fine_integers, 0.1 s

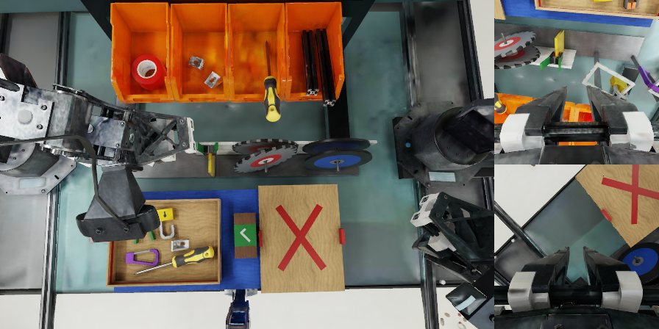R -209 -285 241, -20 17 -96, 66 76 0, 20. L -45 124 237, 10 -10 -99, -8 99 -11, 26. Camera -147 -6 682, 16 -2 -99, -2 -100 2
-20938,-28461,24089,-10106,-27063,-1377,1964,-4488,12417,23698,-1342,30371,-1633,2632

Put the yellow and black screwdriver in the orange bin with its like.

-20935,-28462,24110,-10121,-27052,-1377,1962,-11729,10826,22329,6303,29318,-2006,2727
